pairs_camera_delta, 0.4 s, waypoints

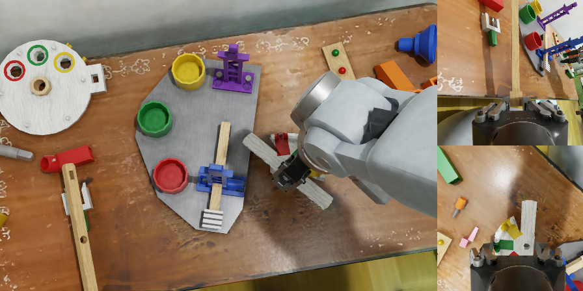R 123 23 823, -4 13 99, -67 73 -13, 75. L -185 250 782, 65 -34 68, 65 -22 -73, 22. Camera 864, -2 -23 -97

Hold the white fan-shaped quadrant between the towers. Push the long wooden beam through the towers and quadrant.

R: position x=-30 y=-29 z=+0 rotation rx=+5.5 ry=+7.2 rz=+25.3 grip=-40 | L: position x=+100 y=+37 z=-24 rotation rx=-2.8 ry=+26.0 rz=+6.3 grip=-22
